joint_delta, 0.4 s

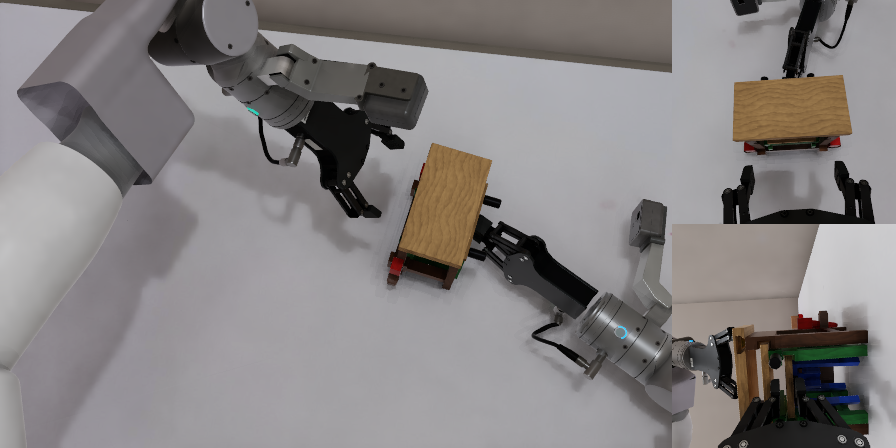R joints 36 40 -62 -64 127 37 33, 532 -65 77, 49 87 0, 0 1 -100, 13. L joints -90 20 110 -40 -55 -7 -72, 548 47 141, -10 -63 -77, -99 16 -1, 72. Camera 188 36 993, 33 5 -94, 16 -99 0

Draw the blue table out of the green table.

R499503500502500501501500 L500500501501500500500500
